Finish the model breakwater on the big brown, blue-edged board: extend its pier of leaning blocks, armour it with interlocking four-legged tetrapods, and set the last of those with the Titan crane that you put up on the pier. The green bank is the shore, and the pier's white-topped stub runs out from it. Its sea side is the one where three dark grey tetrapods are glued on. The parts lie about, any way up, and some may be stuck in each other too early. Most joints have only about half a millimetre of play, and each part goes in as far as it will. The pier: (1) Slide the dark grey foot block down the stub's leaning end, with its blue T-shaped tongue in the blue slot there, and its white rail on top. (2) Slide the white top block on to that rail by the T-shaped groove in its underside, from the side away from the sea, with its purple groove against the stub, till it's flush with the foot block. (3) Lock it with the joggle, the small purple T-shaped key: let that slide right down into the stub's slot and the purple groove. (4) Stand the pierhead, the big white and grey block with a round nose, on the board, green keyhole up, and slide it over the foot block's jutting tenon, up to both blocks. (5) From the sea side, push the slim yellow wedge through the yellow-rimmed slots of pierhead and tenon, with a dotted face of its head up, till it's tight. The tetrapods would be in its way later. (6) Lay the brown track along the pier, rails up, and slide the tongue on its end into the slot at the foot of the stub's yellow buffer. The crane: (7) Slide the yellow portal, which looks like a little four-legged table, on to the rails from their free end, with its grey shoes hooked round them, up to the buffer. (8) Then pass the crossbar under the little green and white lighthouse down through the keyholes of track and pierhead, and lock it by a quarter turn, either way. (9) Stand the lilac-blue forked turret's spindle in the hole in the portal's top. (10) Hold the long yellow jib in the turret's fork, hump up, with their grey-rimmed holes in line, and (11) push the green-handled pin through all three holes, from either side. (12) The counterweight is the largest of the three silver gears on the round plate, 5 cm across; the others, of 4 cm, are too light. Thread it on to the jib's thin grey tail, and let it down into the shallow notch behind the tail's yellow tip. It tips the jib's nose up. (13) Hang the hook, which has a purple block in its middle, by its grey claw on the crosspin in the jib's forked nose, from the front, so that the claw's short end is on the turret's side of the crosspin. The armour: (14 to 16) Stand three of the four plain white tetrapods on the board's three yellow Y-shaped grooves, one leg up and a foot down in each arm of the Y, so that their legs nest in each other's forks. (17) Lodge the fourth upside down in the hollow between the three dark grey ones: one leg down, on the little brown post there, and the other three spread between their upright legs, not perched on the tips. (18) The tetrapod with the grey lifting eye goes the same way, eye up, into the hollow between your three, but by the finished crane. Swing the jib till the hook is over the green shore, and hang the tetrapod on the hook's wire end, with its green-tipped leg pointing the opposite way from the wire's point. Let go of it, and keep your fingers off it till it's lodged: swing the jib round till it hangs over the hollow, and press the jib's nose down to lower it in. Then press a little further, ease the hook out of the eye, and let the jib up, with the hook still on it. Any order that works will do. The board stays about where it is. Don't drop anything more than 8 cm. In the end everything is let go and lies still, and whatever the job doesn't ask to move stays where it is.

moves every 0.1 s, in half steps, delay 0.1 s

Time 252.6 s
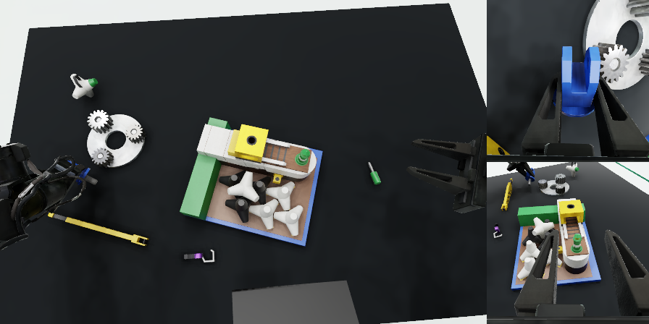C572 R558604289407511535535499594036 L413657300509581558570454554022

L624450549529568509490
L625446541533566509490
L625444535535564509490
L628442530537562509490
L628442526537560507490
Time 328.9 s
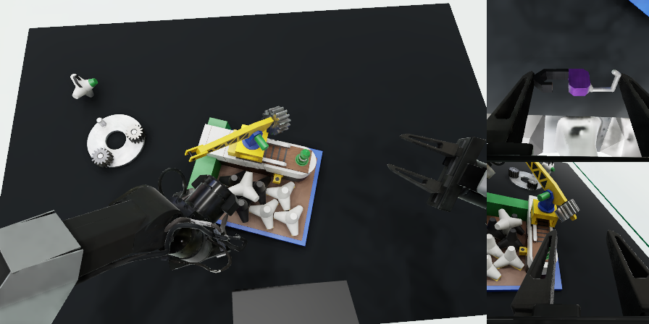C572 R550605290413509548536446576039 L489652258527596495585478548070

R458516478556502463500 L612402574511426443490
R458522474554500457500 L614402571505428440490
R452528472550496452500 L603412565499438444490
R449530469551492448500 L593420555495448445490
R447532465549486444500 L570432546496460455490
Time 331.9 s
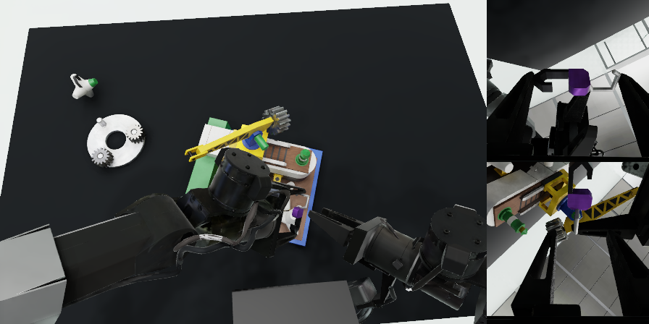C572 R527622271427546551437426475039 L522629271572567518518458589070

L496480524507492495490
L496480524507492495490
L496478524509494495490
L496478524509494495490
L496478524507492495490
L496478524507492495490
L496480524507494495490
L496478524507494495490
L496478524507492495490
R484514501498502502500 L496480524506492497490
R470530499493504505500 L496480524508494497490
R466538503494502501500 L496480524509494495490
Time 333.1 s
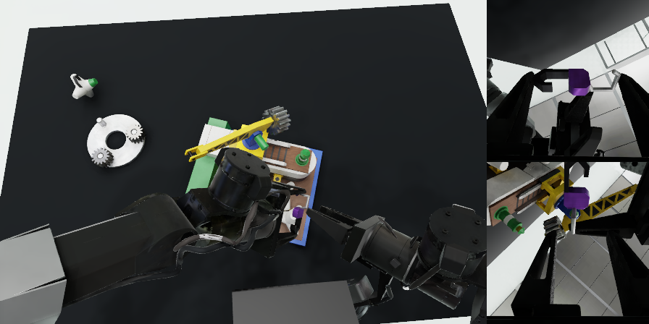C572 R524622272426543552439424477039 L522629271572567517518458589070

R469538507496498496500 L496480524507492495490
R477526510 L496480524507492495490
R483516511 L496480522507494495490
R493510507 L496480524507494495490
R498504504 L494480524508492497490
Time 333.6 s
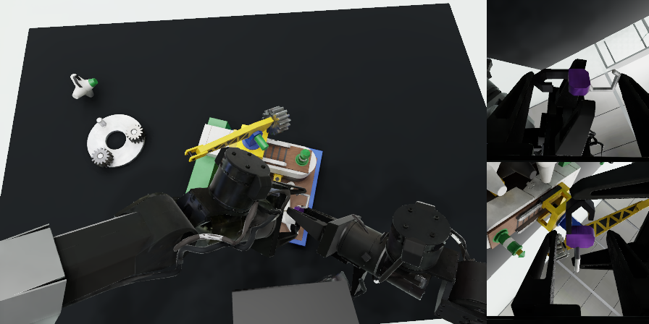C572 R519628273426545550438425478039 L522629271572567517518458589070

R500502502498500500461 L496480522506492497490
R502500502500500500461 L496480522507494495490
R502500502500500500476 L496478522507494495490
R500500500500500502480 L496480524507492495490
R500500500500500502480 L496480524507492495490
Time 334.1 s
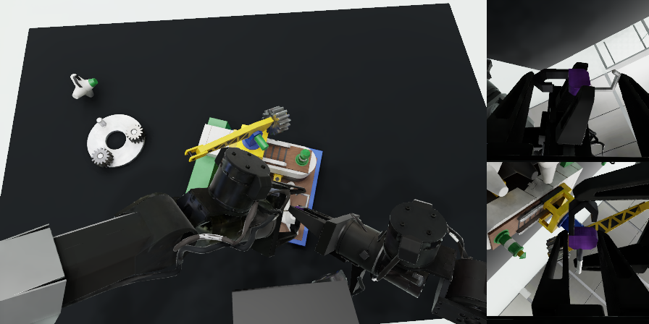C572 R519628273427546550438425478021 L522629271572567518517458589070

R500498500500500502480 L496480524509494495490
L496480524507494495490
L496480524507494495490
L496478522507494495490
L496480522507494495490
L496480522507494495490
L496480522507494495490
L496478522507494495490
L498478522507494495490
L498478522507494495490
L496480522507494495490
L496480522507494495490
L496480522507494495490
L496480522507494495490
L496480522507494495490
L498484518506494497490
L498484518506494497490
L498484518506494497490
L496484518506494497490
L496486518506494497490
L498484520506494497490
L498484520506494497490
L496484518504494496490
L496484518504494496490
L496486518506496497490
L498486518506496497490
L498484518506494497514
L498484518506494497513
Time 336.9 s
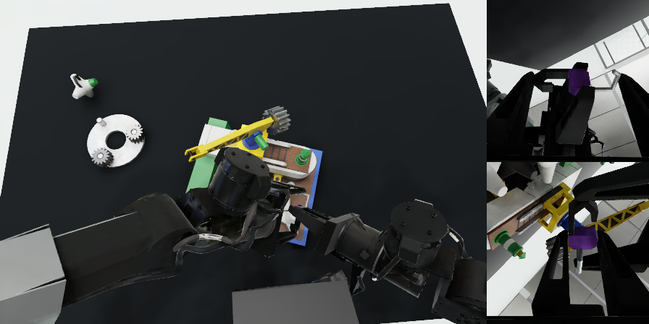C572 R519628273427545550438425478021 L522629271572567518517458589071

L496484518504494496510
L497488516504496496500
L497486516504496496500
L497486516504496498500
L497486516504496496500
L497486516504494496500
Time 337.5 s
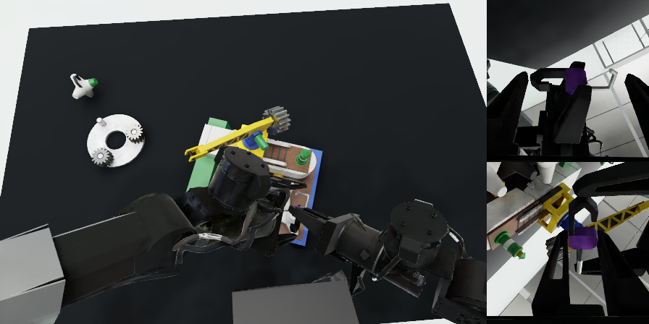C572 R519628273426545550438425478021 L522628272572567518517457589081

L477472510504494498500
L459456504506496499500
L451444504506496497500
L453442506507494495500
L469460509506494497500
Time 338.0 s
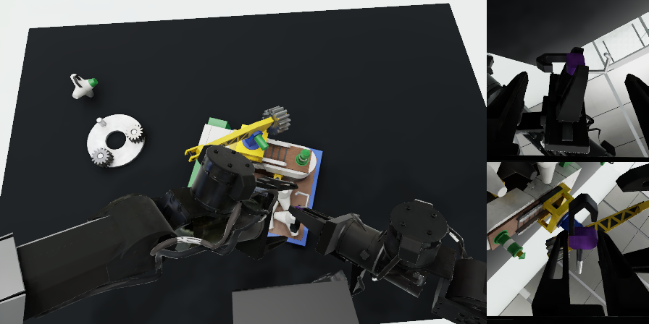C572 R519628273426545550438425478021 L515621270572566519516457589081

L485476511504494496500
L493486513504496496500
L495490512
L495490514
L495490512
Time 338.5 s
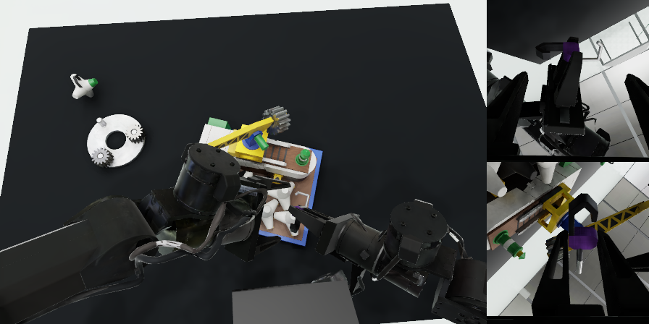C572 R519628273426545550438425478021 L514620270572566519516457589081

L495490514504496498500
L495490514504496498500
L495490514504496498500
L495490512504496498500
L495490514504496498500
L495488514504496498500
L495488514504496498500
L495488514504496498500
L497488514504494496500
L497488514504494496500
L497488514504496498500
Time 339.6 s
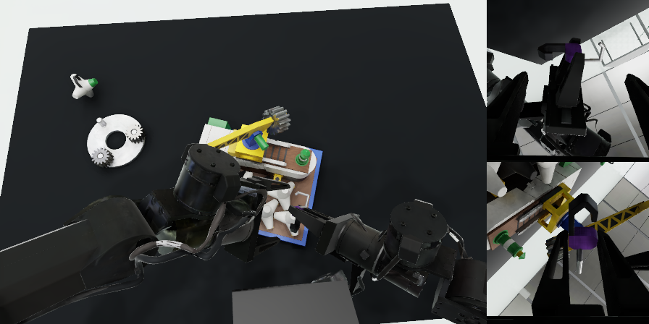C572 R519628273426545550438425478021 L514620270572566519516457589081

L497488514504496498500
L497488514504496498500
L497488514504496496500
L497488514504496496500
L497488514504494498500
L497488516504494498500
L497488514504496496500
L497488514504496496500
R483494511487514513490 L468496519514498503500
R466486519473526528490 L439502527523502508500
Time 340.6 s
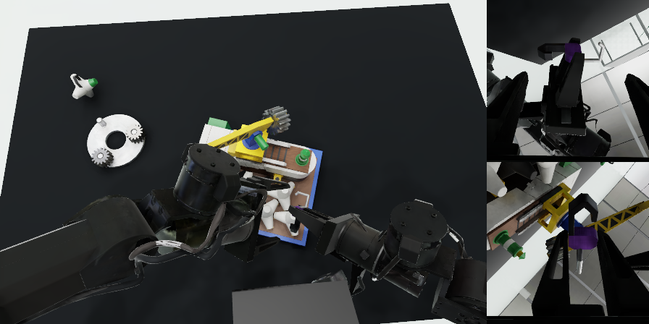C572 R519628274427545552440422484021 L513621270572567519519455587081

R443478527462534543490 L404504538535502515500
R431476532455538550490 L387496548545500518500
R425476531453538554490 L372494543548500522500
R423480527451538558490 L364494534550502527500
R424484521450536560490 L361492522551504533500
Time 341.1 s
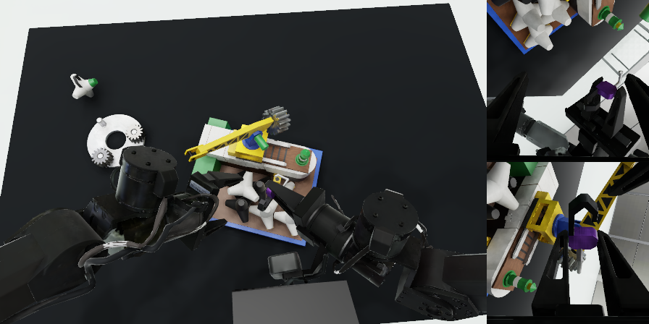C572 R504620282429533562487407535021 L487626276560571537538435565081

R422486515452534560490 L360492511551504537500
R425488509452532562490 L362492498549504541500
R425490505450530564490 L363492488548504547500
R430494500452528564490 L368492472545508552500
R430492496452526564490 L369492462543508556500
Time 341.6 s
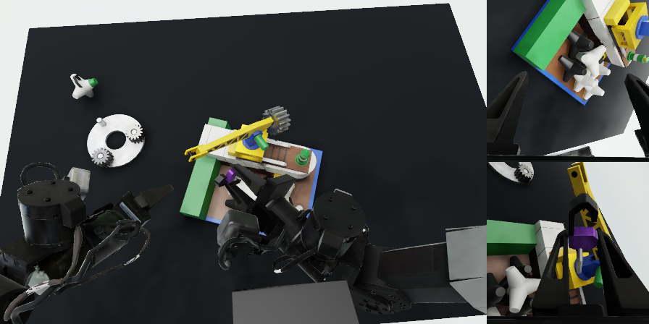C572 R488614286433521571551444565021 L455629274537573558572438532081

R433496490452524566490 L376494451539508562500
R435496488454522566490 L383494443536508568500
R437502482454522568490 L405496443529506561500
R440502478454520568490 L420496447523504554500
R439508484461516559490 L443492459518504544500
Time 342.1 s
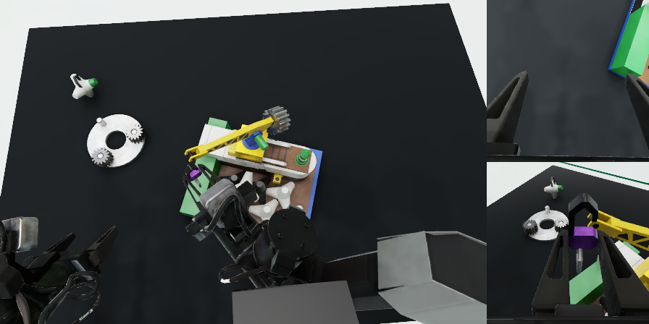C572 R474611284439513578579519559021 L431633260507569572598480509081

R442510497467512549490 L455492468515500535500
R460516518482506526490 L472488481512500525500
R477522532495502506490 L479488488511498517500
R497518530 L488486497509498509500
R510514523 L490488501508496505500
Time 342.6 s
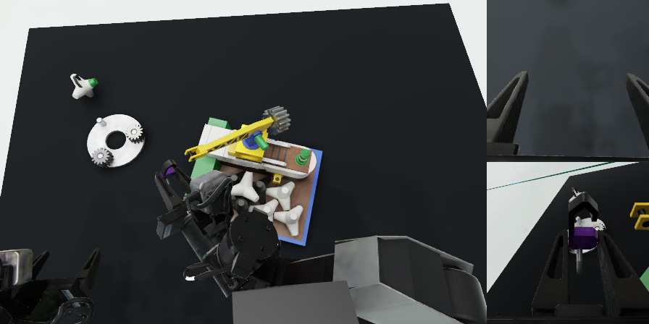C572 R467614287441511580575544550021 L425634254496567575600498507081

R505508507 L493486505506498503500
R504502500 L495486506506498503500
L493486505506498505500
L495488506506498503500
L495486506506498503500
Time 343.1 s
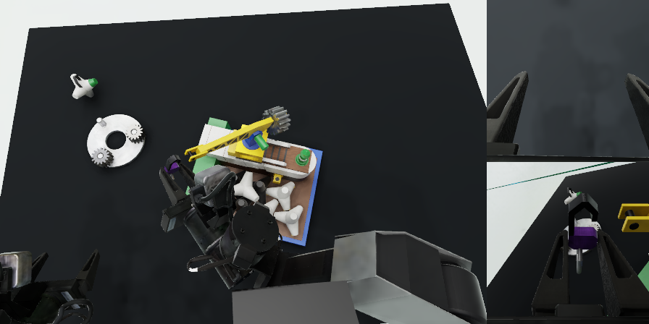C572 R467615288440511580575543550021 L425634254496567575600498507081

L495486506506498503500
L495486506506498503500
L493486505506498505500
L493486505506498505500
L495486508508498503500
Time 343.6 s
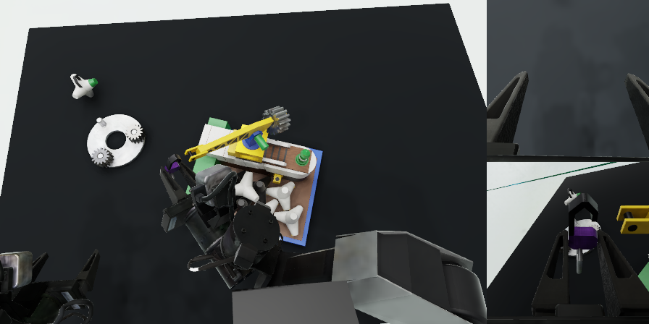C572 R467614288440511580575544550021 L425634254496567574600498507081

L495486508508498503500
L495486508506498503500
L495486506506498503500
L493486505506498503500
L493488505506498503500
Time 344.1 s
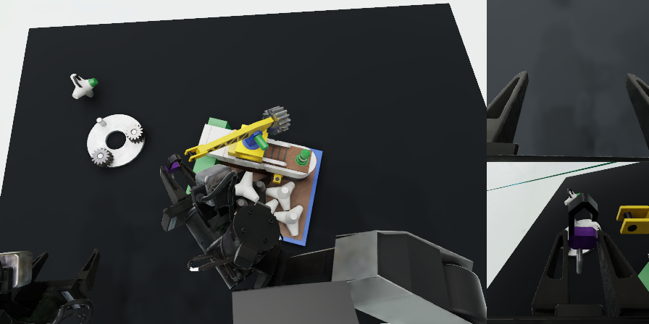C572 R467614288440511580575544550021 L425634254496566575600498507081

L493488505506498503500
L495488506506498503500
L493486505506498505500
L495486506506498505500
L495486506506498503500
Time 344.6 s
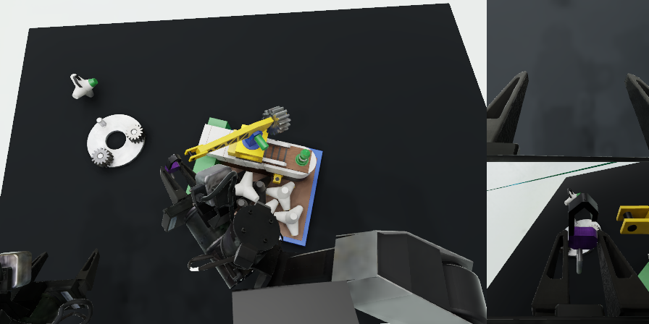C572 R467614288440511580575544550021 L424634254496566575600499507081

L497486506506500501500
L493486505506498503500
L491488505506496505500
L495488506506498505500
L497486506506500503500
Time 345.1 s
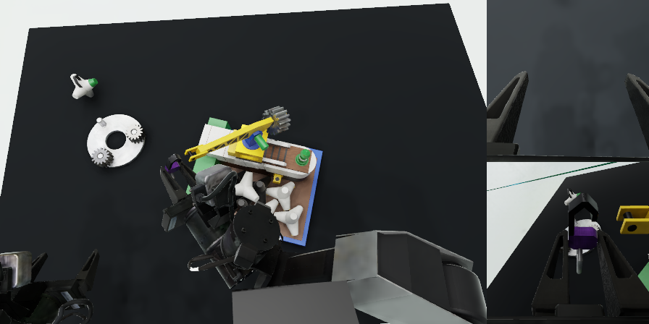C572 R467614288440511580575544550021 L425634254496567574600498507081

L495486506506498503500
L493486505506498503500
L493486505506498503500
L493486505506498503500
L495486508508498503500
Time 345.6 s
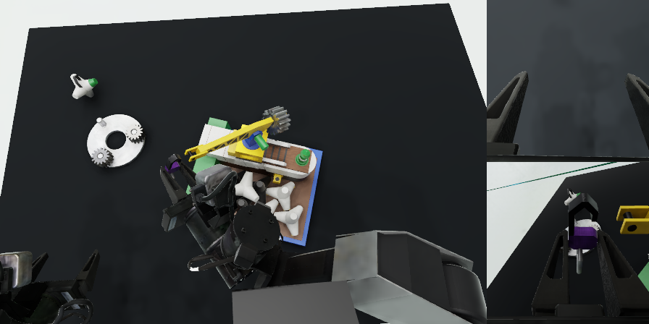C572 R467614288440511580575544550021 L425634254497567574600498507081

L493486507508498505500
L495486508506498505500
L495488506506498503500
L497486506506500501500
L493486505506498503500
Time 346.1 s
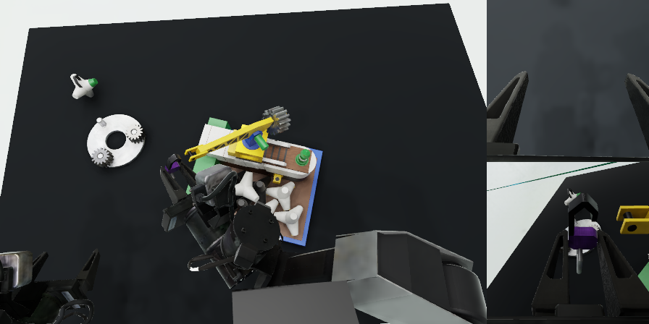C572 R467614288440511580575544550021 L425634254497566575600498506081

L491486505506496505500
L493488505506498503500
L495488506506498503500
L493486505506498505500
L497486506506498503500
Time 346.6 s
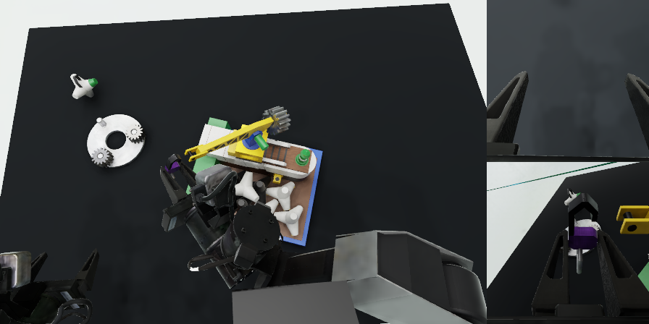C572 R467614288440511580575544550021 L425634254496566575600498507081

L495486506506498503500
L495486506506500503500
L493486505506498503500
L493486505506496503500
L495486506506498503500
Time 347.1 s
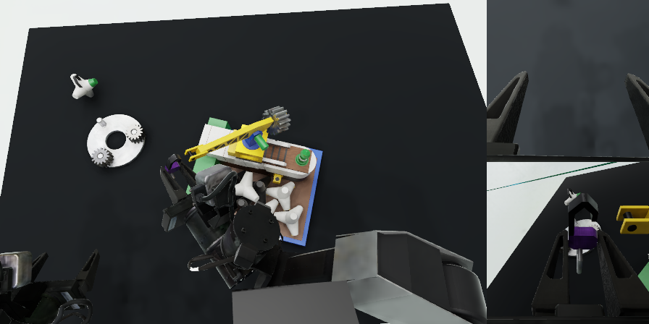C572 R467614288440511580575544550021 L425634254496567574600498507081

L495486506506498503500
L493486507508498503500
L495486508508498503500
L493486507506498505500
L495488506506498503500
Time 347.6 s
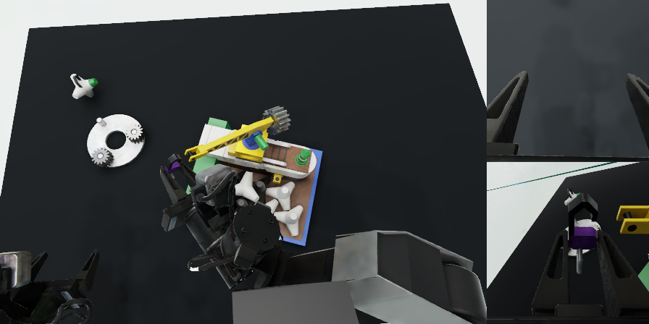C572 R467614288440511580575544550021 L425634254496566575600498507081

L495486506506498503500
L495486506506498503500
R500502504496500498490 L495486506506498503500
R503506506495498493490 L495488506506498503500
R507504511 L493488505506498503500
R513498513 L493486505506498503500
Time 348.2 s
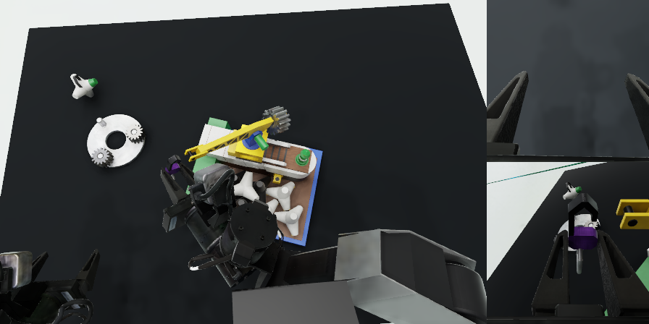C572 R468616289440515579576543550021 L425634254497566575600498506081

R509498509 L493486505506498505500
R506502505 L495486506506498505500
R506504503 L495488506506498503500
R504502502 L495486506506498503500
L495486506506498503500
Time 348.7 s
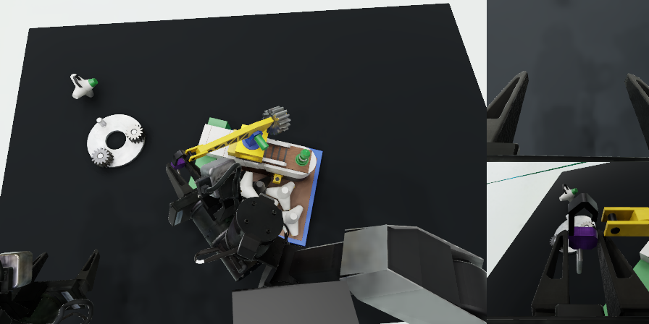C572 R469616290440514579576543550021 L425634254496567575600498507081

L495486506506498503500
L495486506506498503500
L495486506506498503500
L495486508508498503500
L493486507508498503500
L493486507506498503500
L493488505506498503500
L495486506506498503500
